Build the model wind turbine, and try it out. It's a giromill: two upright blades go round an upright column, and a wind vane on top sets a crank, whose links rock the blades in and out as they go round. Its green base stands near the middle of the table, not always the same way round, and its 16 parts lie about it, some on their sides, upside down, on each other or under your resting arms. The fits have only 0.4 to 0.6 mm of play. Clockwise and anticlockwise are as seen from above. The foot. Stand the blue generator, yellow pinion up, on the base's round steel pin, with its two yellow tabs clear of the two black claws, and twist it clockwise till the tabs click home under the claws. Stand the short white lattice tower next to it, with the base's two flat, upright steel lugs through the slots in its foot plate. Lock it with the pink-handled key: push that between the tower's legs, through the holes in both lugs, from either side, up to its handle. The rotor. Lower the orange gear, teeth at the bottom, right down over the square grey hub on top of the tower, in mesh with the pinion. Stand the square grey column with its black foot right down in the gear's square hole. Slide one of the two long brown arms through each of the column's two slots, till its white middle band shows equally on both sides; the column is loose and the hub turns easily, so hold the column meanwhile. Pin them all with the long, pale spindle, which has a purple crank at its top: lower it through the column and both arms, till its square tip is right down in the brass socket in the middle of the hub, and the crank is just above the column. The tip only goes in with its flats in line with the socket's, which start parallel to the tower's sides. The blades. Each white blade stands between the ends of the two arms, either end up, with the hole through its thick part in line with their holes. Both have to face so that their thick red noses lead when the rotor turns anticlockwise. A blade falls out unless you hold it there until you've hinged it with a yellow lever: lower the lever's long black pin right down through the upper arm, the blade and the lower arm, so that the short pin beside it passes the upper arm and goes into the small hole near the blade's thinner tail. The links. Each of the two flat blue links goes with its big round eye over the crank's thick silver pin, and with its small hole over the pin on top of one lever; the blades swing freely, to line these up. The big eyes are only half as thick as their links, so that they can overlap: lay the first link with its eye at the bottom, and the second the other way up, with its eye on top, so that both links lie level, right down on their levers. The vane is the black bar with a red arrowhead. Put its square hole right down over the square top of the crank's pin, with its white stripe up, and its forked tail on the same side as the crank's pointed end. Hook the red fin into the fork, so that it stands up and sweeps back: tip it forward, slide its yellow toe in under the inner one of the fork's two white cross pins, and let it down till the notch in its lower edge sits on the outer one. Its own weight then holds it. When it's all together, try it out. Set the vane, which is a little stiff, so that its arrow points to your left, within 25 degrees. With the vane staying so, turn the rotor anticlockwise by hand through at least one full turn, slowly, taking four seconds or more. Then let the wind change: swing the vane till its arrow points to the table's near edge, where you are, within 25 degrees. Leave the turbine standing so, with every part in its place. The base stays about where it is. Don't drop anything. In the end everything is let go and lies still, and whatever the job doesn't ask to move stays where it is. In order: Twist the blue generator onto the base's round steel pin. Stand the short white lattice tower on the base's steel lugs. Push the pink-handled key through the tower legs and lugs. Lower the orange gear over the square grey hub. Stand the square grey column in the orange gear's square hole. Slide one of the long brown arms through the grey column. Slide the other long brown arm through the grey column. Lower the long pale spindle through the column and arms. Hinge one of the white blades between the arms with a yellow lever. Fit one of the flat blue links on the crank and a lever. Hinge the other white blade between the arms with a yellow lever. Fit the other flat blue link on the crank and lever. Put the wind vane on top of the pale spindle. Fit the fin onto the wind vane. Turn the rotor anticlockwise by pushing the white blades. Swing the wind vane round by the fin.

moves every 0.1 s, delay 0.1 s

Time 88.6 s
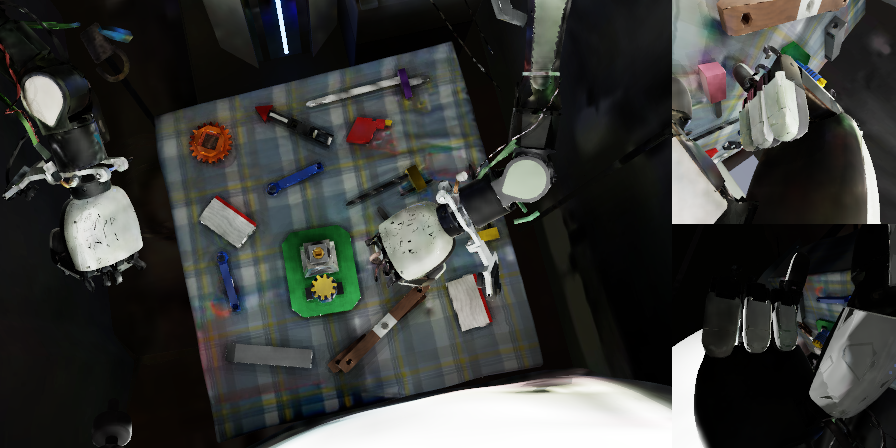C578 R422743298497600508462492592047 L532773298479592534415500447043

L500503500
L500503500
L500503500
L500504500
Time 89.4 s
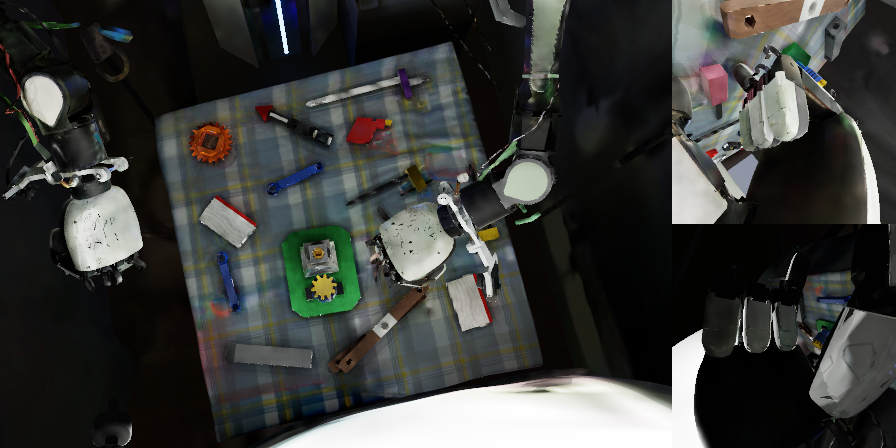C578 R422743298497600508462492592047 L532773298477591534415499447043

hold
L501501500500500500488
L501501500500500500488
L500501500500500500492
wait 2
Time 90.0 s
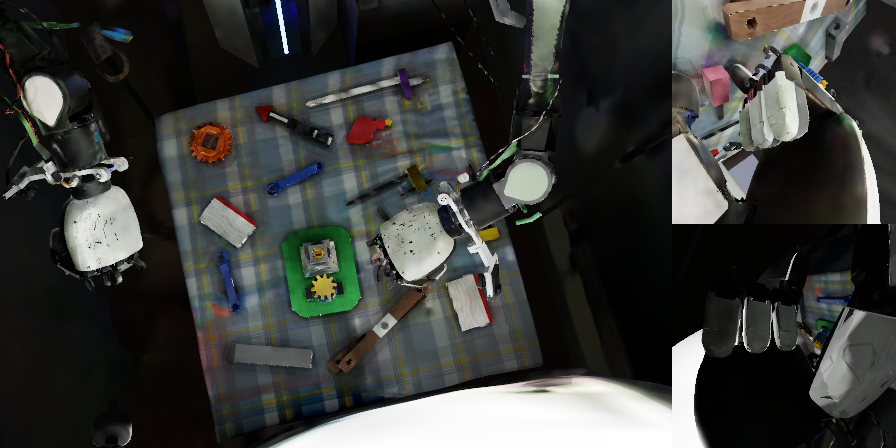C578 R422743298497600508462492592047 L532774298478592534415499447032

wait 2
L498505502500500500489
L498506502500500500489
L499505501500500499493
L497504501
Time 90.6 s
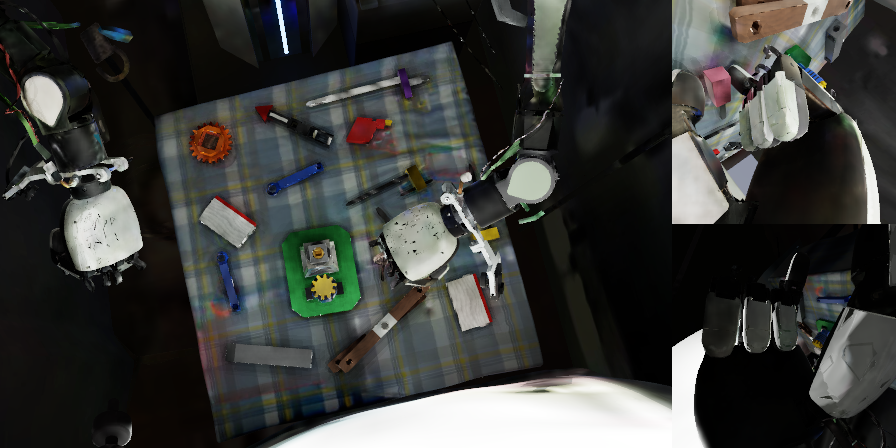C578 R422743298497600508462492592047 L533774298477591534416499446022

L496504500
L496504500
L496504500
L496503500500501499494
L496503500500501499494
L496503500
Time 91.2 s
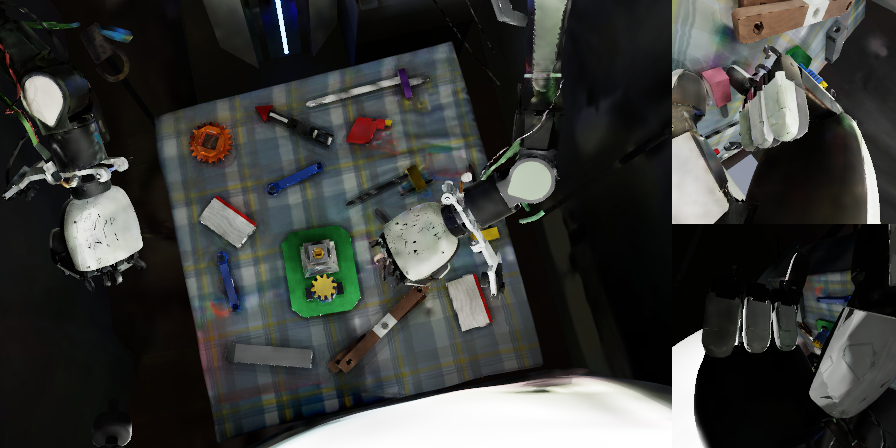C578 R422743298497600508462492592047 L533774298477591534416499446019

L497502500
L497502500
L497502500
L497501500500500500494
L497501500500500500494
L497501500
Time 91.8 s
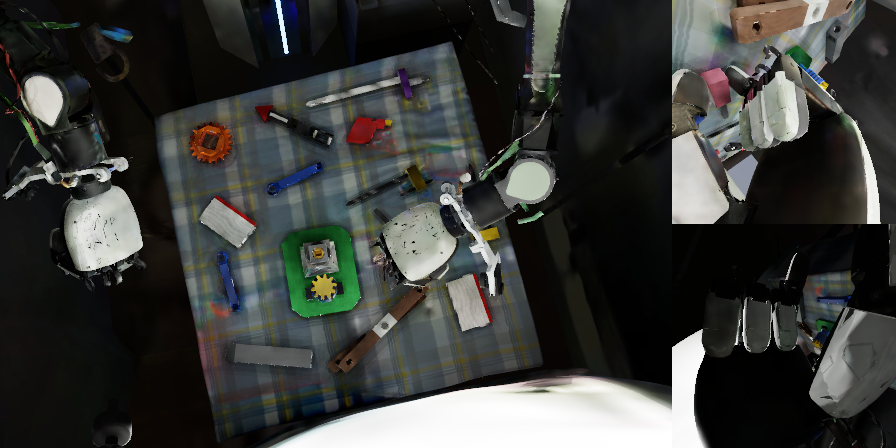C578 R422743298497600508462492592047 L533774298477591534416499446017

L498501500
L498501500
L498501500500500500490
L498500500
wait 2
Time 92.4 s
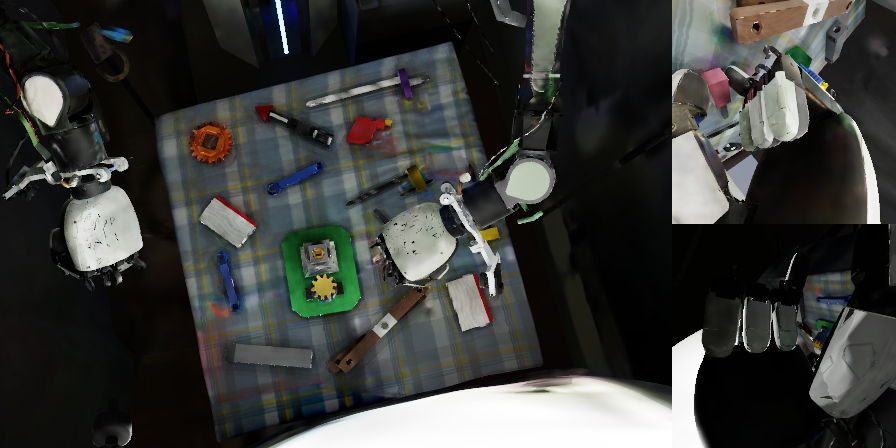C578 R422743298497600508462492592047 L533774298477591534416499446017

hold
L499499499
hold
hold
hold
hold
hold
L500500500
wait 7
L500486500
L500472500
L496472492498493502490
L495478483496485503490
L498487482496480503490
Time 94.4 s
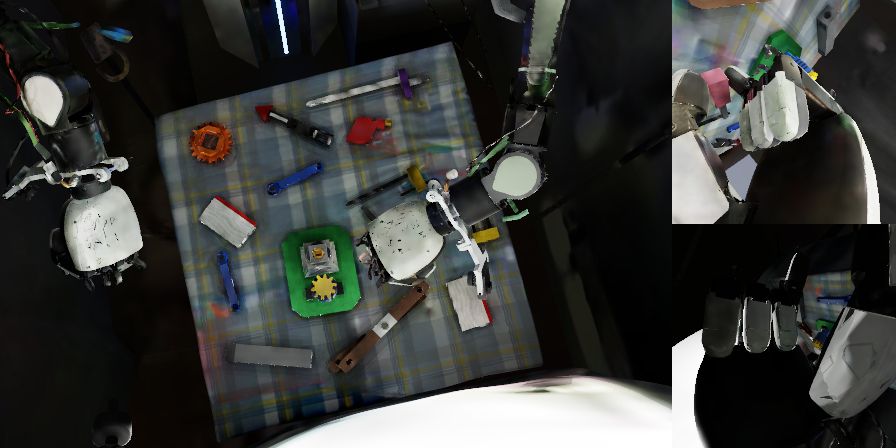C578 R422743298497600508462492592047 L527768297475591533418498443017

L498489483496480504490
L496488487498480505490
L498489489499480505490
L500489491499480504490
